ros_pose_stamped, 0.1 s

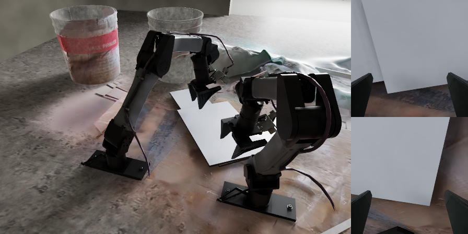R 159 -120 59, 14 10 -98, -80 -58 -17, 87. L 389 51 67, -4 -22 -97, -82 -55 16, 87. Camera -530 -154 644, 78 26 -57, 32 -95 0
right_pose: {position: {x: 0.1591, y: -0.1197, z: 0.0594}, orientation: {x: -0.887, y: 0.453, z: -0.040, w: 0.077}}
right_gripper: {position: 0.0870}
left_pose: {position: {x: 0.3887, y: 0.0514, z: 0.0667}, orientation: {x: 0.879, y: -0.463, z: 0.034, w: 0.107}}
left_gripper: {position: 0.0870}

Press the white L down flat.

right_pose: {position: {x: 0.1611, y: -0.1191, z: 0.0468}, orientation: {x: -0.886, y: 0.454, z: -0.041, w: 0.079}}
left_pose: {position: {x: 0.3850, y: 0.0523, z: 0.0491}, orientation: {x: 0.881, y: -0.460, z: 0.024, w: 0.110}}
